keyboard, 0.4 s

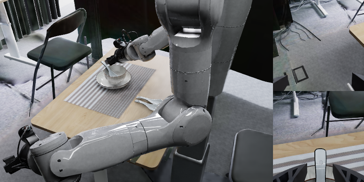R -135 721 1232, -68 53 51, 60 0 80, 30. L -312 615 545, -56 57 59, 74 3 67, 80. Camera 843, 0 59 81, 100 0 0

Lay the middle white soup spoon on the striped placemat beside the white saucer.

R> r21 w1
